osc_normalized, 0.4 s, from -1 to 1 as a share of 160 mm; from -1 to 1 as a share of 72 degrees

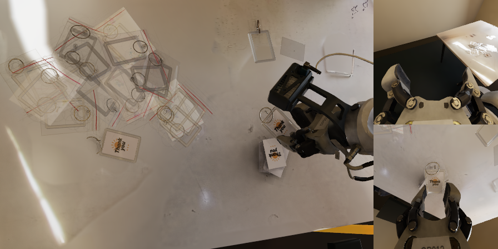R 411 -429 67, 15 15 -98, 71 -71 0, 42. L 355 434 306, 88 -40 -26, -41 -91 1, 126. Camera 298 2 708, 18 -35 -92, -6 -94 35

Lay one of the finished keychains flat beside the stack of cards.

[0.029, -0.388, -0.253, 0.003, -0.006, -0.003, 0.58, 0.000, 0.000, 0.000, 0.000, 0.000, 0.000, -1.00]
